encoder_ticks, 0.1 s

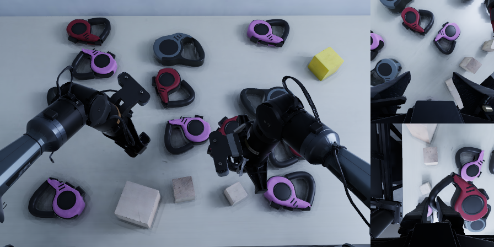R joints 33 90 -59 11 66 -71, 212 -129 142, -9 13 -99, 99 14 -7, 21. L joints -28 94 -61 -9 49 24, 294 120 145, 19 -19 -96, -71 -70 0, 99. Camera 1 5 851, 40 -2 -92, 0 -100 2
2428,3074,1376,2168,2794,1236,21,1729,3114,1350,1948,2603,2317,99

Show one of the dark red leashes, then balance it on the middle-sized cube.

2588,3099,1376,2203,2776,1092,0,1729,3114,1350,1948,2603,2317,100
